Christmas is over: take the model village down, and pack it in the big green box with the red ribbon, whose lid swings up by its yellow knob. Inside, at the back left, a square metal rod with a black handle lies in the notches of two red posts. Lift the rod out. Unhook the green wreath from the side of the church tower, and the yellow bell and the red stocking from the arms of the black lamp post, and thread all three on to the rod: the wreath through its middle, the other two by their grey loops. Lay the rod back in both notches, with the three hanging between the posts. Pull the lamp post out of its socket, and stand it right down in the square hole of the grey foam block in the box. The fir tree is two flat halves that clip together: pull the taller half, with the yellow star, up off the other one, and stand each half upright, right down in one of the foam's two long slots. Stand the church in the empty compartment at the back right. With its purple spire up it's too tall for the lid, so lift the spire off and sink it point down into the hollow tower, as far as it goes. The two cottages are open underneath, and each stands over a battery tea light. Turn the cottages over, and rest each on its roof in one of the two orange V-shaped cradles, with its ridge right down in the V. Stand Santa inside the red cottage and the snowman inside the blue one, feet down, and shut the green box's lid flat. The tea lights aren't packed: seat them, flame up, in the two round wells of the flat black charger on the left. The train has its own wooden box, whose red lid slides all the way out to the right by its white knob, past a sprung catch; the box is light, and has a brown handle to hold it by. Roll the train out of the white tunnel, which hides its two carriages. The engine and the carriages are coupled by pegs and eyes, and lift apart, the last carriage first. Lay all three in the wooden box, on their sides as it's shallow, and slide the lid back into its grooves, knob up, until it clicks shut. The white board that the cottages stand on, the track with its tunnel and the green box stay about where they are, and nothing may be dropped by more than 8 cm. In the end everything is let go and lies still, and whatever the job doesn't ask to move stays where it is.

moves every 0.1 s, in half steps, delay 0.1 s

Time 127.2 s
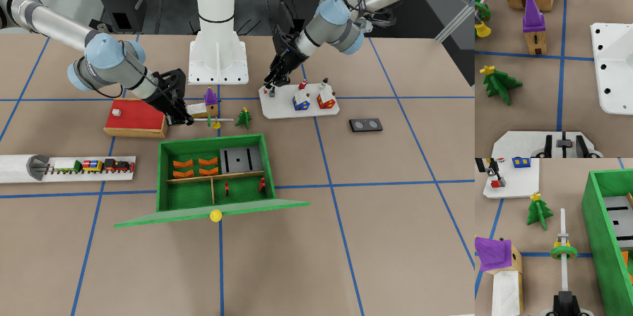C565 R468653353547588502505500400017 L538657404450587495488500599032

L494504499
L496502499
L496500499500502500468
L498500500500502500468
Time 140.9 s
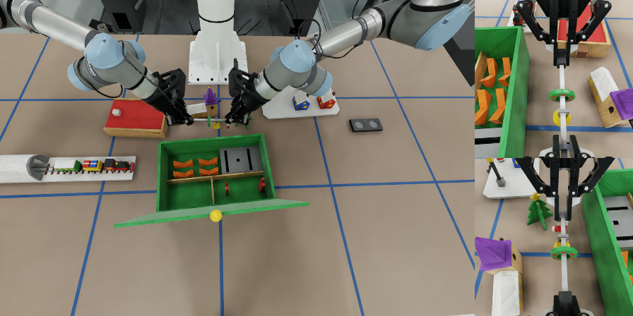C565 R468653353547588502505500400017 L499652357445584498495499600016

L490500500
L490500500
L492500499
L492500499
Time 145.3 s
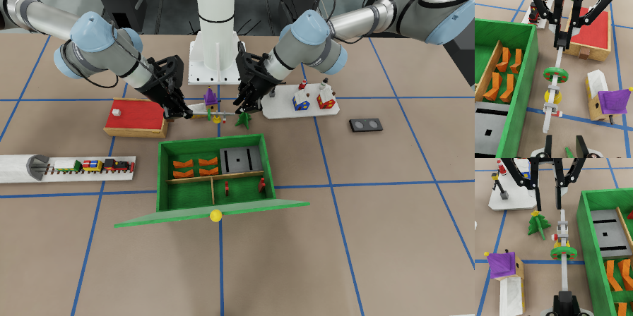C565 R469640351547588502505500400017 L508642362450586494477494597032

R511462476 L513500519505486497500
R514468470 L513500519505486497500
R517474464500498498490 L513500519505484497500
R517478461 L513500519507484495500
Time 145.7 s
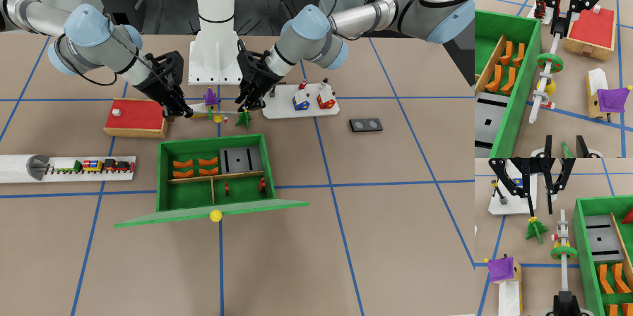C565 R470635348547588502505500400017 L509641363452587492471493596032

R518482457 L513500519507484495500
R518482457 L513500519507484495500
R520482455 L513500519505484495500
R518484457498498498490 L511500518505486497500
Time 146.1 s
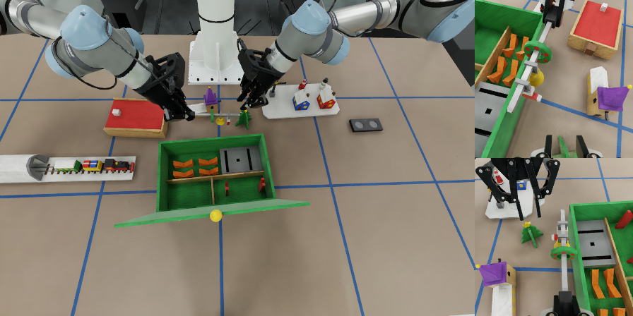C565 R473633343548588503506500400017 L511641365454588491465491593032

R518488457 L511500518505486497500
R519492455 L511500518505486497500
R520494455 L513500519505486497500
R521496453 L513500519505486497500
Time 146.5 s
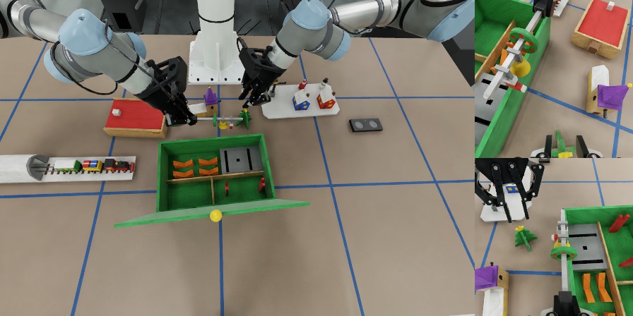C565 R475632338548588503507500400017 L513641367456589490459490591032

R521498453 L513500519505486497500
R521498453500498498490 L513500519505484495500
R521498453 L513502519505484495500
R521498453 L513502519507484495500
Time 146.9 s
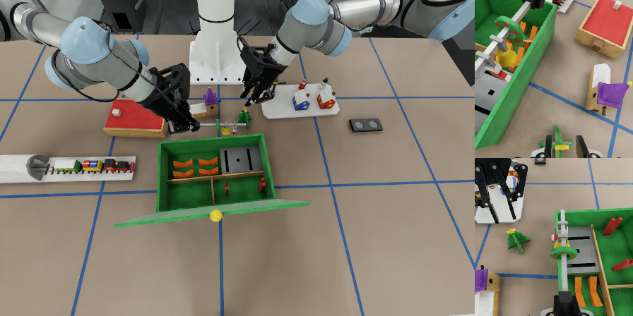C565 R477632333549587503507500400017 L515641369458590489453489588032

R521500453 L513500519507486497500
R521500453 L512500521507486497500
R523502453500498498490 L512500521505486497500
R523504453 L512500521505484497500
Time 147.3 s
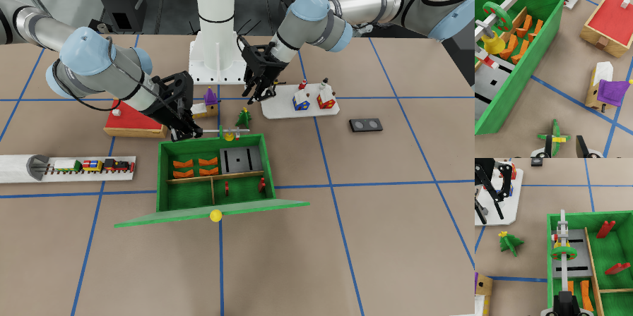C565 R480632327549587504508500400017 L516641371460591489448488584032

R521504453 L513500519505484495500
R521504453 L513500519505484495500
R521504453500498498490 L513500519505484495500
R521504453 L511500518505486497500
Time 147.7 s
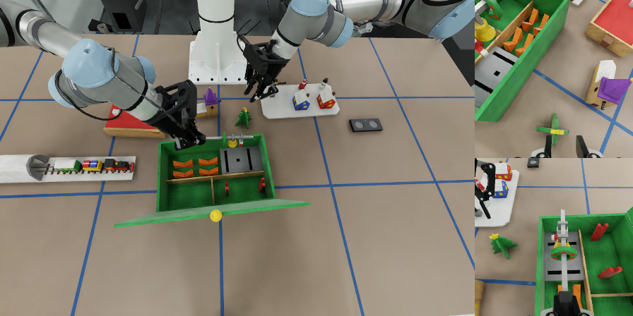C565 R482633322549587504508500400017 L518641373463592488442488580032

R521506453 L513500519505484497500
R521508453498498498490 L512500521505484497500
R520512455 L514500521507484495500
R520514455 L514500521507484495500
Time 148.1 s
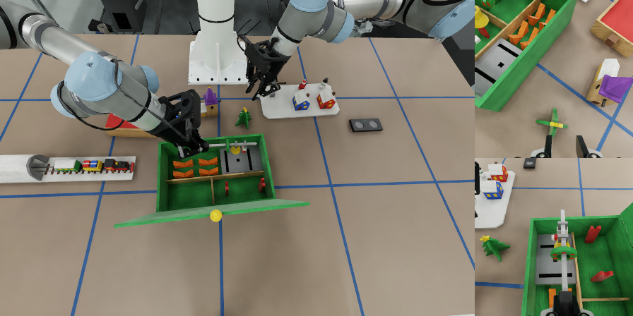C565 R485634317550587504509500400017 L520641375465593487437487576032

R520514455500498498490 L514500521507484495500
R520514455 L514500521507482495500
R520514455 L514500521505482495500
R518516457 L514500521505482495500
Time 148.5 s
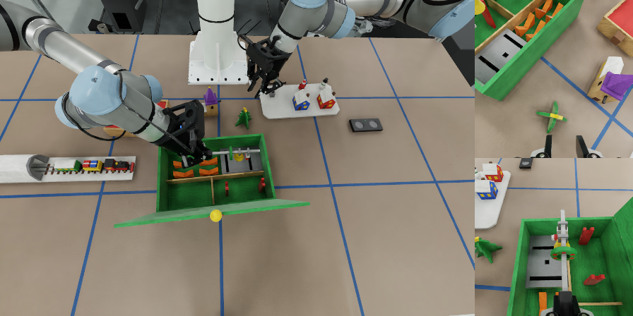C565 R487636312550586505510500400017 L522641377468594487431487571032

R518518457500498498490 L514500521505482495500
R518520459 L514500521507482495500
R518522459 L516500521507482495500
R518524459 L516500523507482495500
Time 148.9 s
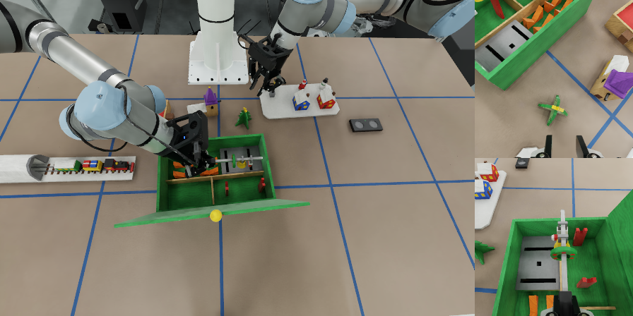C565 R490638307551586505510500401017 L524641379472595487426487565032

R518524459498498498490 L516500523507482495500
R517522462 L514500521505484497500
R517522462 L516500521505482495500
R517524464 L516500523505480495500
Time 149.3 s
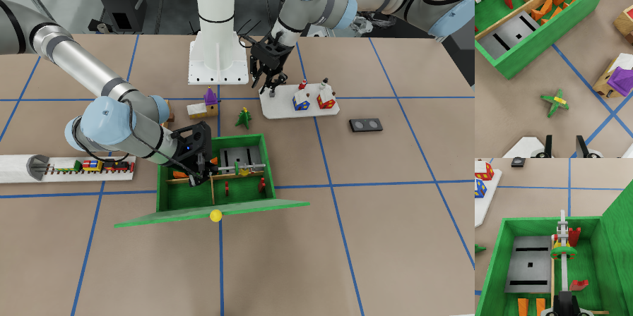C565 R492641302551586506511500401017 L526640382474596487421487559032

R517524462 L518500526507478495500
R515526462500498500490 L519500528507478495500
R515526462 L521500528507478493500
R512520470 L516500521507482495500
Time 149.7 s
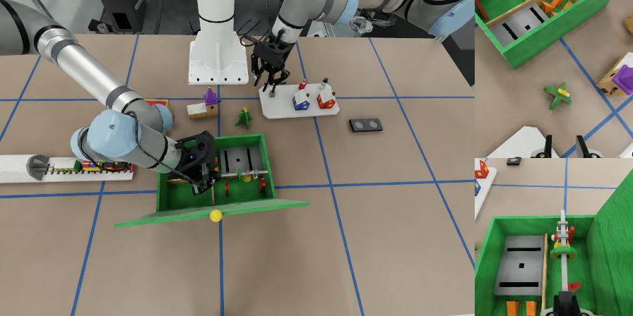C565 R494645298551586506511500401017 L528640385478597487415487552032

R508512479 L518500526507480493500
R505506487 L521500528509476494500
R503502492 L524500533509472494500
R501500494 L525500531509472494500
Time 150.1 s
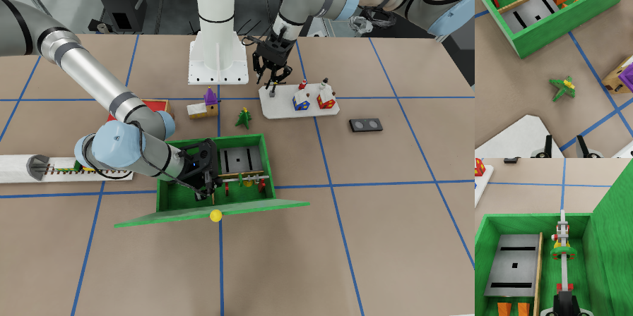C565 R494647296551586506512500401017 L531640387481598489411488543032

R501498496 L526500533510470492500
R501498496 L528498536510470492500
L530498538510468492500
L526498533510472492500
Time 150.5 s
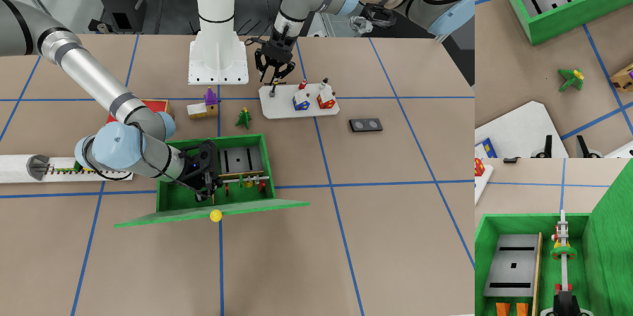C565 R495646296551586506512500401017 L534640391486599490406490531032

L526500533510472492500
L524500533510472492500
L524500533509472494500
L522500533507474493500
